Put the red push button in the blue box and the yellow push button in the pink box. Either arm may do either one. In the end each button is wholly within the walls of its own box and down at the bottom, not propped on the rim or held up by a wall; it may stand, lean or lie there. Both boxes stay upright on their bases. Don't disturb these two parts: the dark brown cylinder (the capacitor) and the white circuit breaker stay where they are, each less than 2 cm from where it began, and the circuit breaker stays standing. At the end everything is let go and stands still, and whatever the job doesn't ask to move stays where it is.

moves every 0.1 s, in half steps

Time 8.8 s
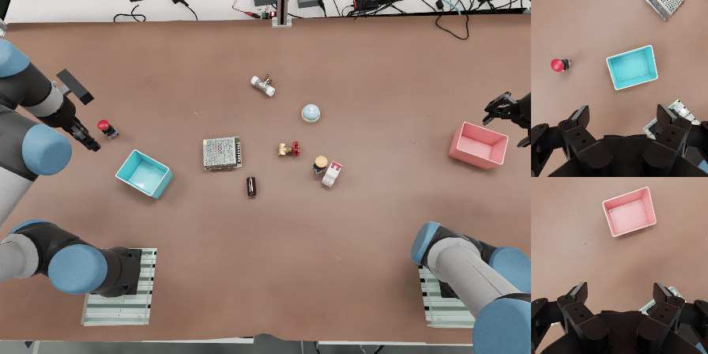C571 R642684338501600500575499433085 L380686340499600495572497430085

L500506508
L496522534500496500500
L489546568502490500500
L479576598502486500500
L464600614502482500500
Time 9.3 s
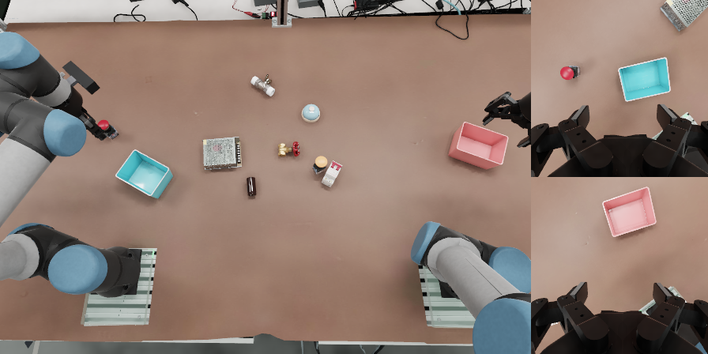C571 R642684338502600500575499433085 L378694353500600497576498435085

L444624621502482500500
L426638615502480500500
L415646601502480500500
L411644579502480502500
L415632559502484502500
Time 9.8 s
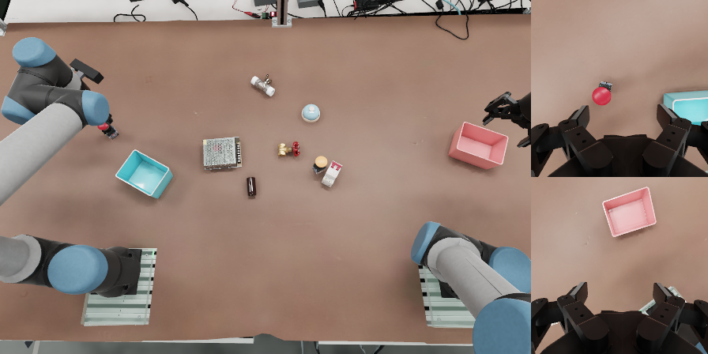C571 R642684338502600500575499433085 L362724378500600500585500448085

L429608537500488502500
L452572517500492500500
L478536502
L492512494
L498506494
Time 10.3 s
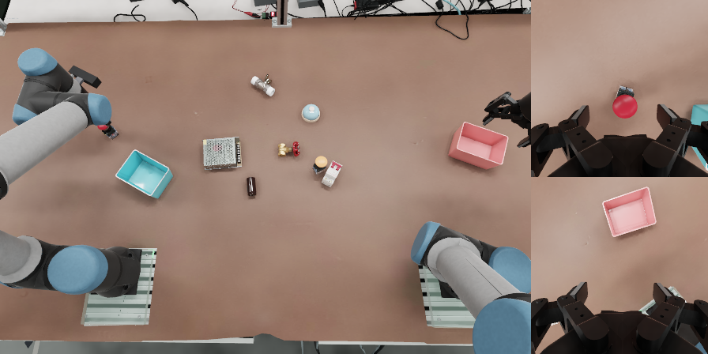C571 R642684338502600500575499433085 L354735382500600501588500452085

L498506494
L498506494
L498504494
L500504496
L500502496
hold
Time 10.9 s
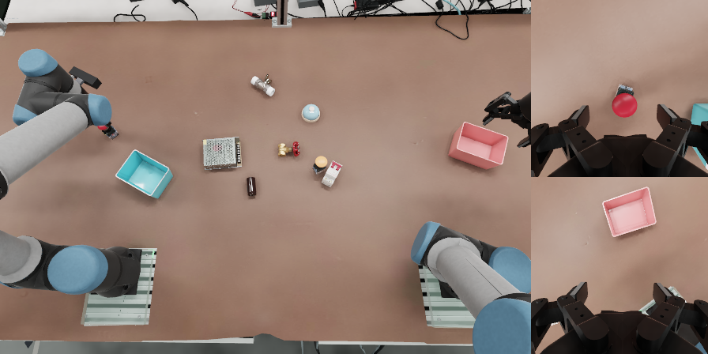C571 R642684338502600500575499433085 L354736381500600500588500452085

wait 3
L500508498
L500514498
L500520498
L500518498
L500516498
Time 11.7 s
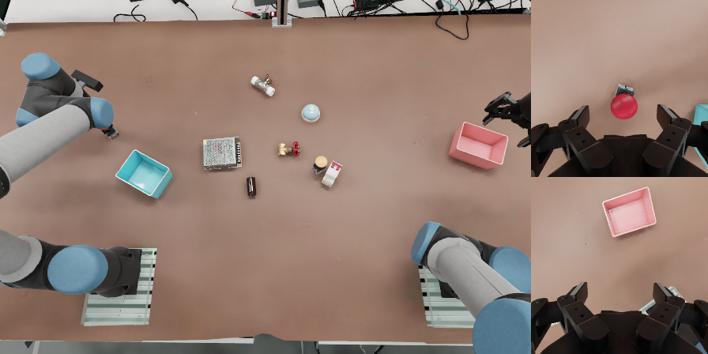C571 R642684338502600500575499433085 L354739381500600500588500452085

L502514500
L502512500
L500512500
L500512500
L500512500498500500500
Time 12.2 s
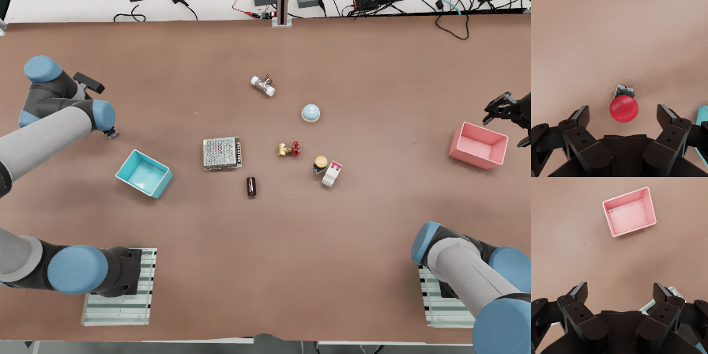C571 R642684338502600500575499433085 L354741380500600500588500452085

L500512500
L500510500
L502508502
L502508502
L500508502
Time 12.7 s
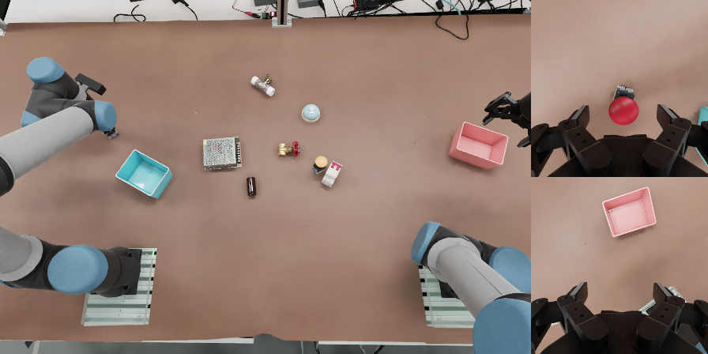C571 R642684338502600500575499433085 L354743380500600500587500452085

L500508500
L500508500
L502508500
L500508502
L500506500
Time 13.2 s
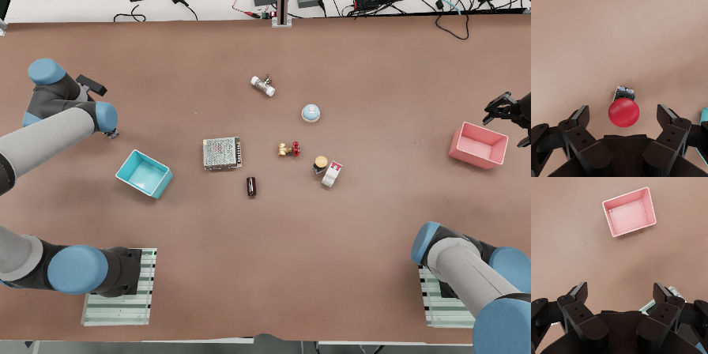C571 R642684338502600500575499433085 L354744380500600499587500452085

L500506500500500500460
L502506500500500500460
L502506502500500500460
L502506502500500500460
L500506502500500500460
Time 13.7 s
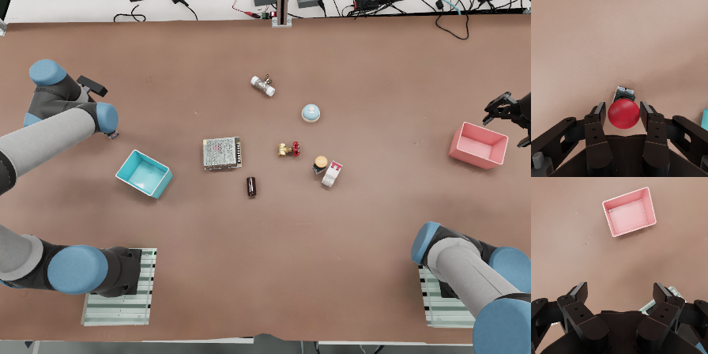C571 R642684338502600500575499433085 L354745380500600499587500452040

L500504502500500500460
L500502500500500500464
L502502500500500500464
L502502500500500500467
L500500502500500500467
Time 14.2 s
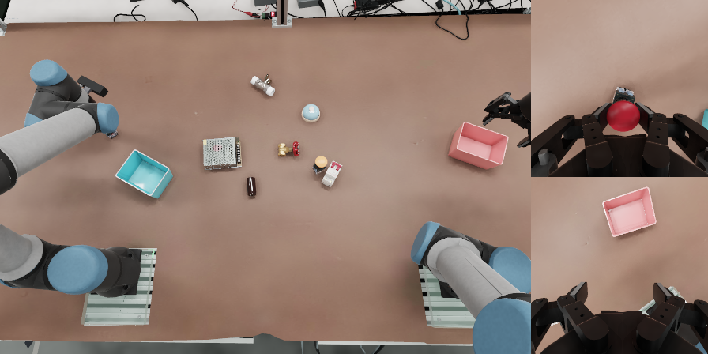C571 R642684338502600500575499433085 L354745380500600499587500452033

L500500502500500500467
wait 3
L500472500
L500446500
L500408502
L500390502
L500384502502500500472
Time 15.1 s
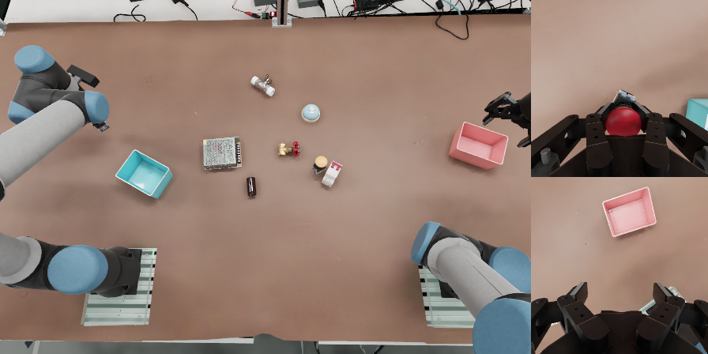C571 R642684338502600500575499433085 L354730380500600499587499452028

L500392502502500500472
L500434502502500500472
L500468502
L500496500
L500496500
L500496500
L500496500
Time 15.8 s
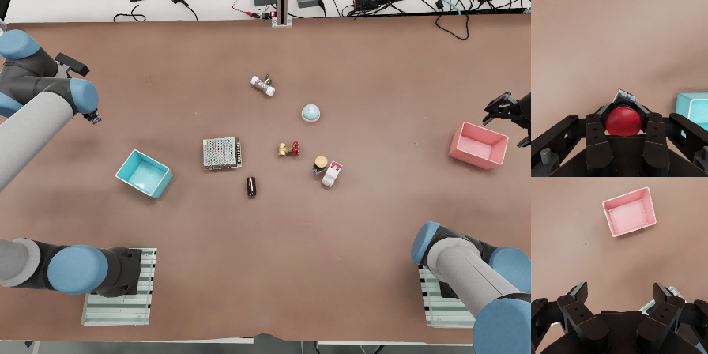C571 R642684338502600500575499433085 L354720380500600499587500452028

hold
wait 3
L516496490
L559492463
L611488424
L646492382
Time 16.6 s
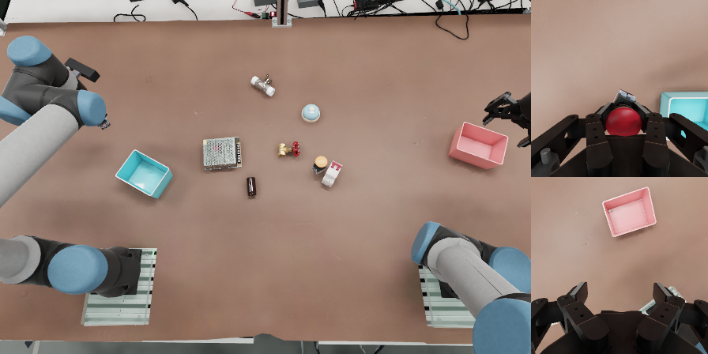C571 R642684338502600500575499433085 L363718374500600500587500452028

L650502354
L632516340
L600526349
L568528375
L537524418
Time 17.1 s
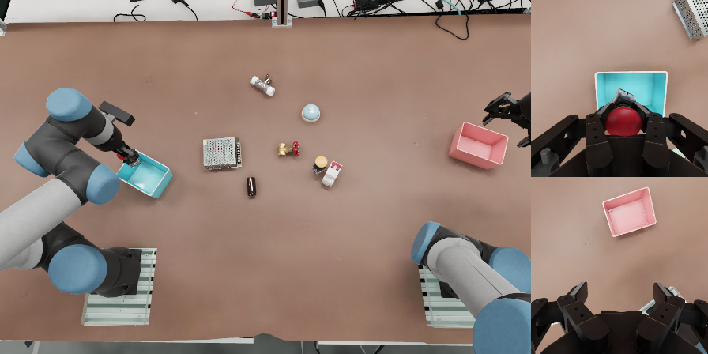C571 R642684338502600500575499433085 L391721340500600500587500451028

L515514462
L502506490
hold
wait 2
L500514498
L500526498
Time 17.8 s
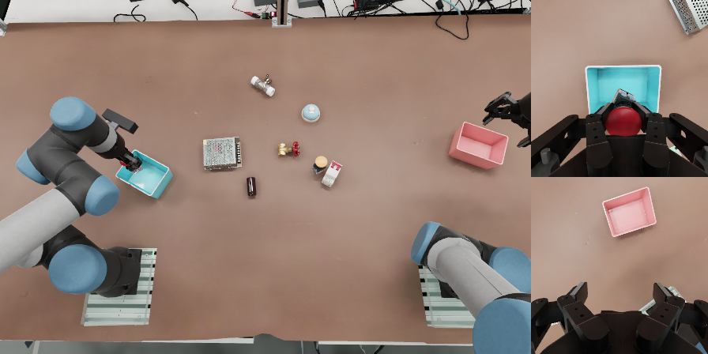C571 R642684338502600500575499433085 L392723337500600500587500452028

L500534498
L500534500
L500536498
L500536498
L500536498
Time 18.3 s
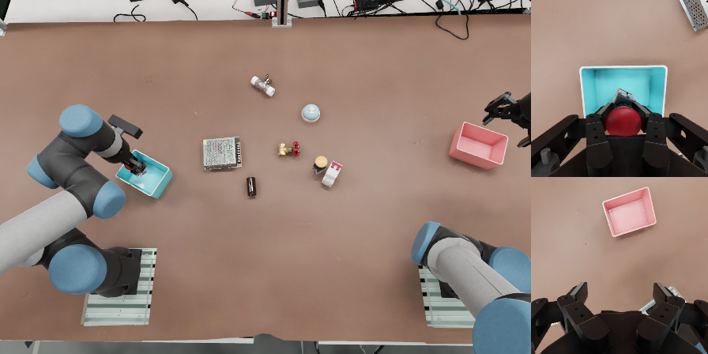C571 R642684338502600500575499433085 L392731337500600500587500452028

L500532500
L500528498
L500526498
L500526498
L500524500
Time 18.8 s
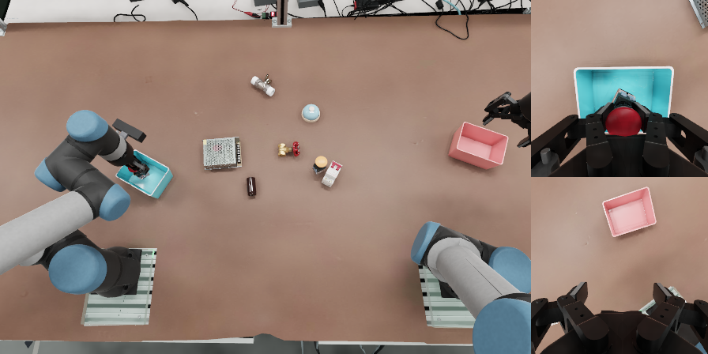C571 R642684338502600500575499433085 L392736337500600500587500452028

L498520498
L498518498
L498518498
L500518500
L500516500
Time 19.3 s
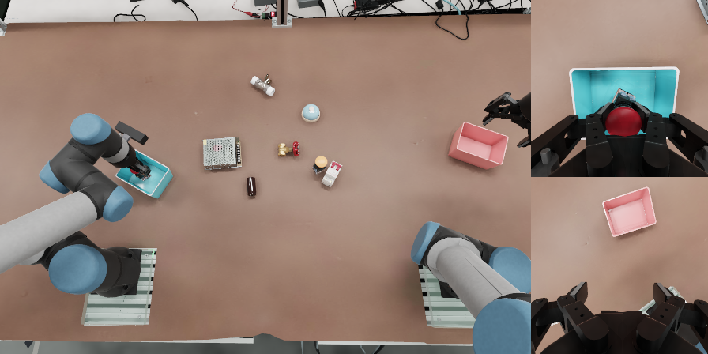C571 R642684338502600500575499433085 L392740337500600500587500452028

L500514498
L498512498
L498512498
L498510500
L500510498
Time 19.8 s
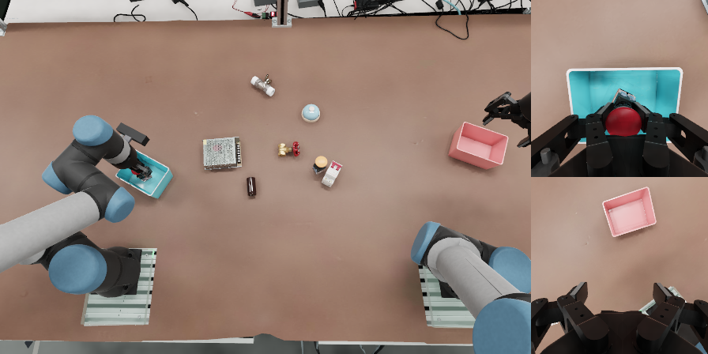C571 R642684338502600500575499433085 L392742337500600500587500452028

L500510498
L500510498
L498508500
L498508498
L498508498
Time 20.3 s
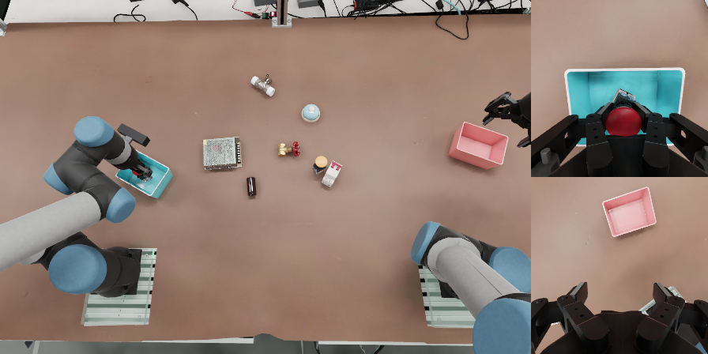C571 R642684338502600500575499433085 L392743337500600500587500452028

L500508498
L500508500
L498508498
L498510498
L498508498
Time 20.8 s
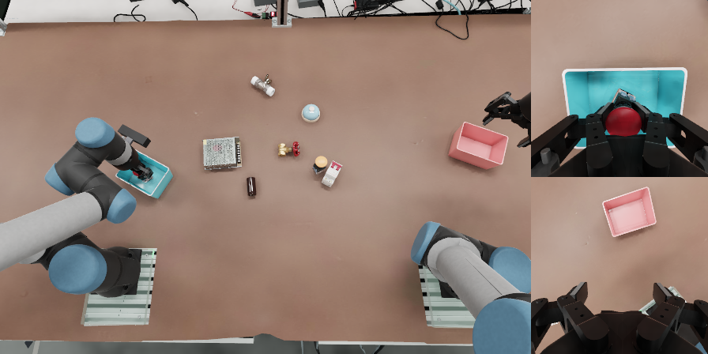C571 R642684338502600500575499433085 L392745337500600500587500452028

L500508500
L500504500
L498504498
hold
hold
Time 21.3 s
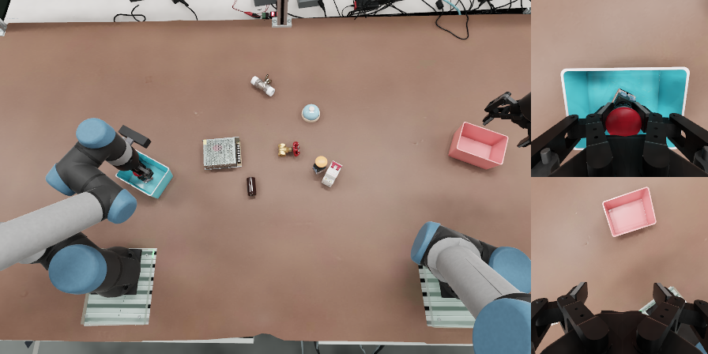C571 R642684338502600500575499433085 L392745337500600500587500452028

hold
hold
L500500500500500500540
L500500500500500500540
L500498500500500500540
L500494500500500500540
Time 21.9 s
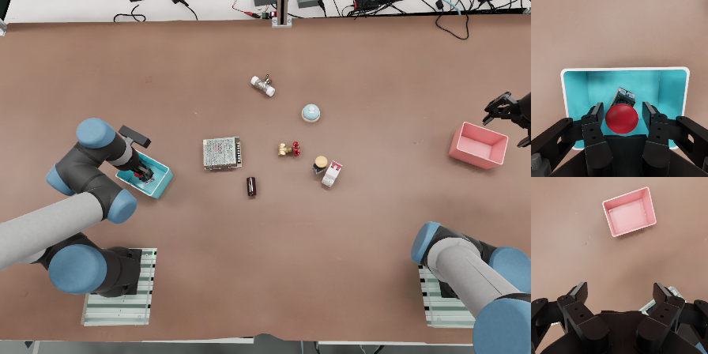C571 R642684338502600500575499433085 L392745337500600500587500452056

L500458500500500500535
L502422502500500500522
L502386504502500500509
L502378502
L502418502
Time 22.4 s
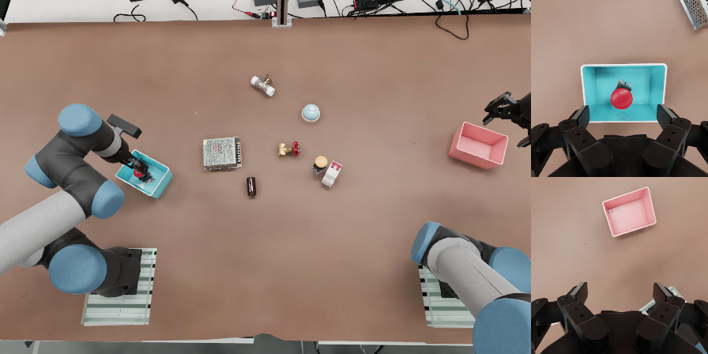C571 R642684338502600500575499433085 L392727337499600500587500452085

L504462502
L502498502
L502496502
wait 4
R494502506500496500500
R480510522500482500500
R455522545500464500500
R425534567500444500500
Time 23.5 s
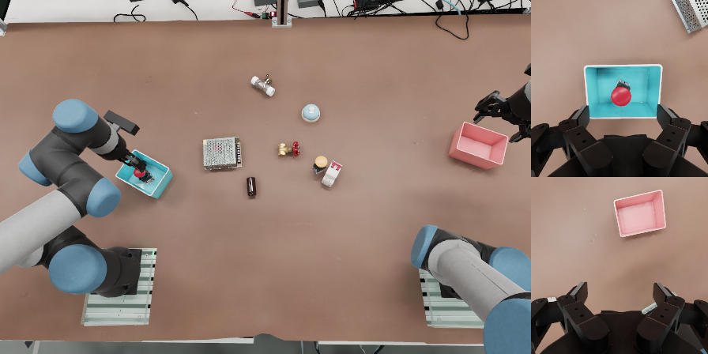C571 R636687343501600499583499445085 L392724337500600500587500452085

R393548579500428500500
R359562582500416500500
R327576576500406502500
R297588561500400502500
R277598537500398502500
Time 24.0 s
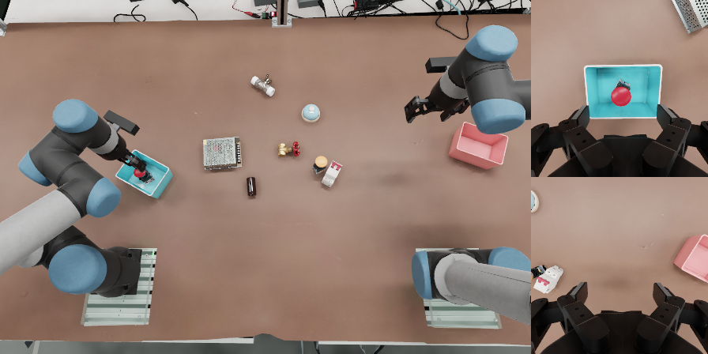C571 R600703359501600499599499511085 L392724337500600500587500452085

R266606507502398500500
R268610477500402500500
R281608453500408502500
R305602437500418502500
R337588432500432502500
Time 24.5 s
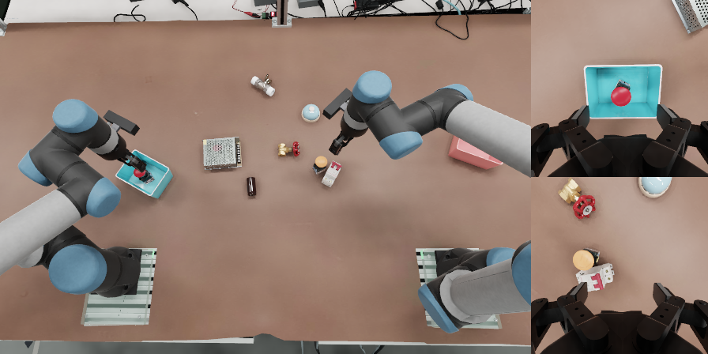C571 R551728350500600500567500575085 L392724337500600500587500452085

R379568438500448500500
R425542459500468500500
R466518484502486500500
R490504500
R496498504
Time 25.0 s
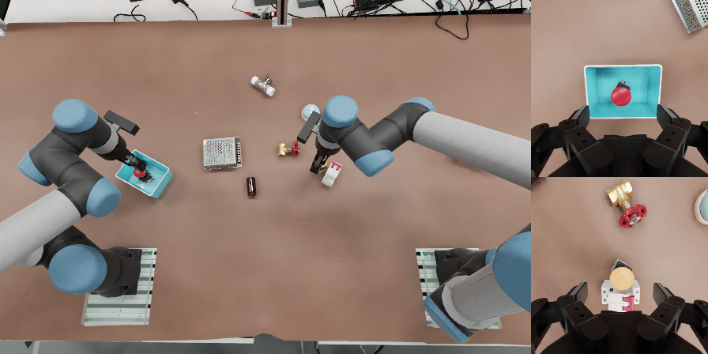C571 R539735343500600500551500586085 L392724337500600500587500452085

R498500504
R498500504
hold
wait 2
R500508502
R500516502
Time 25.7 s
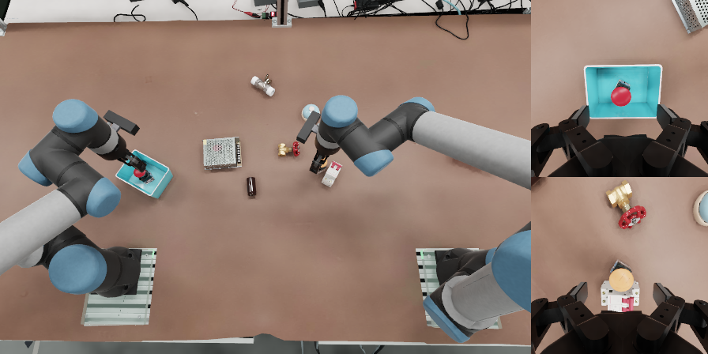C571 R538735344500600500551500586085 L392724337500600500587500452085

R500522500
R502522500
R502522498
R504520498
R504518498
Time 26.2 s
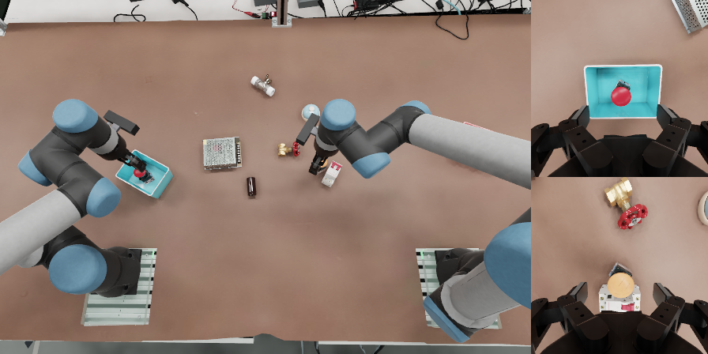C571 R538740344500600500551500586085 L392724337500600500587500452085

R504516498
R502516498
R502514496
R502514496
R504512496
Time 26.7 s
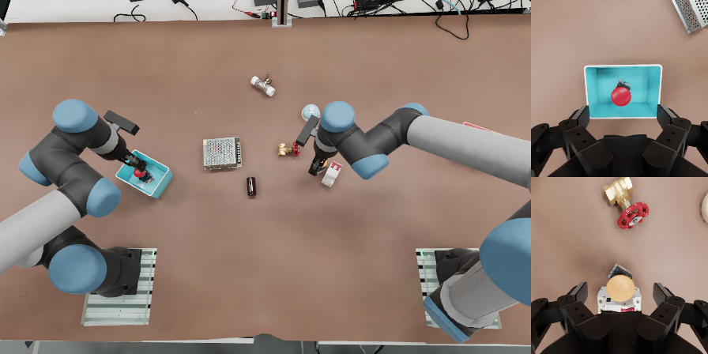C571 R538742344500600501551500586085 L392724337500600500587500452085

R504512498
R502510498
R502510498
R502510496
R504510496
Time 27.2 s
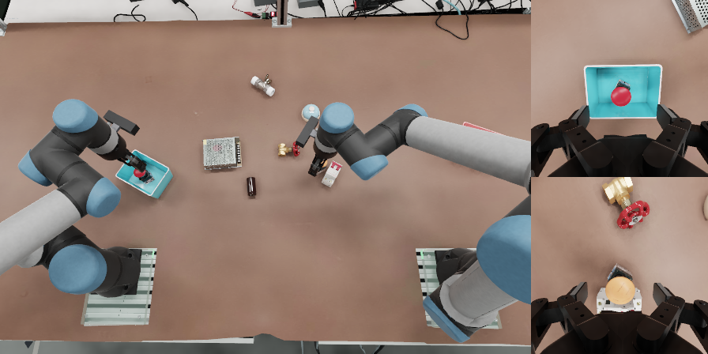C571 R538744344500600500551500586085 L392724337500600500587500452085

R502510496
R502510496498498500500
R502508498
R502508498
R502508498500500500460
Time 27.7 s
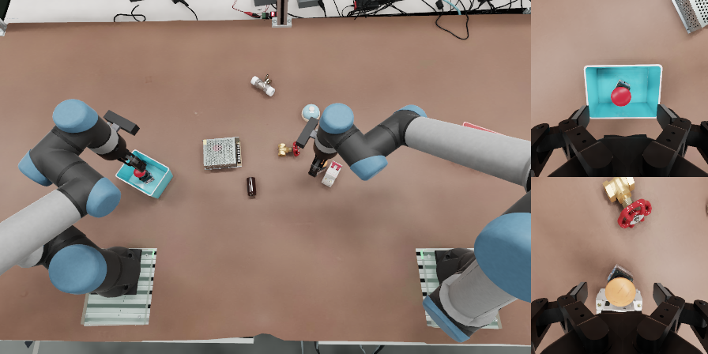C571 R538745344500600500550500586085 L392724337500600500587500452085

R502508498500500500460
R502508496500500500460
R502508496498500500460
R502508496498502500460
R502506496498502500460
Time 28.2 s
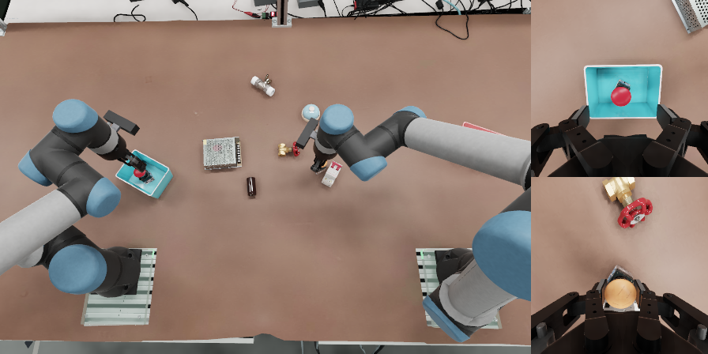C571 R538746344500600500551500586036 L392724337500600500587500452085

R502504498500500500464
R502502498500500500466
R502502498500500500467
R502502498500500500468
R502500498500500500468
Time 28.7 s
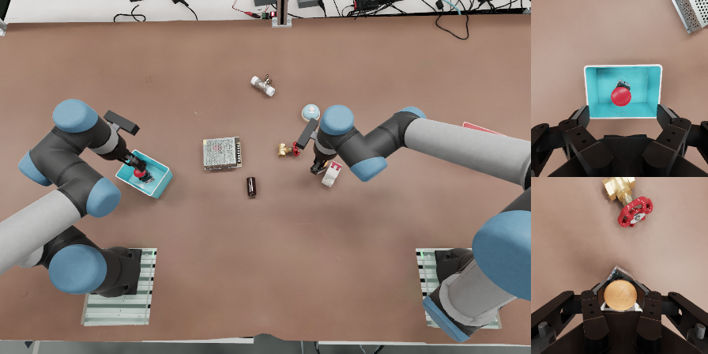C571 R539746344500600500551500586032 L392724337500600500587500452085

hold
hold
hold
R496472504
R492444506
